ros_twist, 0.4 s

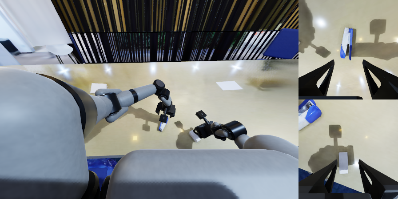R 372 -255 72, 43 19 -88, 41 -91 1, 57. L 465 -44 101, 3 3 -100, 31 95 4, 74. Base. Camera 65 60 672, 69 0 -72, 0 -100 0

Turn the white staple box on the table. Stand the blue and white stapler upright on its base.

right_twist: {linear: {x: -0.043, y: 0.026, z: -0.059}, angular: {x: 0.03, y: 0.01, z: 0.13}}
right_gripper: {position: 0.058}
left_twist: {linear: {x: -0.030, y: 0.006, z: -0.095}, angular: {x: 0.00, y: 0.02, z: -0.10}}
left_gripper: {position: 0.075}
cmd_vel: {linear: {x: 0.000, y: 0.000}, angular: {z: 0.000}}
